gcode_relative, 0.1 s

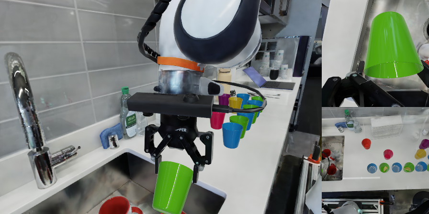R 289 223 118, -9 20 -98, 95 31 -2, 78. Camera 103 470 375, 63 -71 -31, -75 -66 -4

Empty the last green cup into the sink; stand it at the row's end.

G91 G1 X0.5 Y-0.9 Z-0.3 A-0.3 B0.0 C-0.1 S37.2
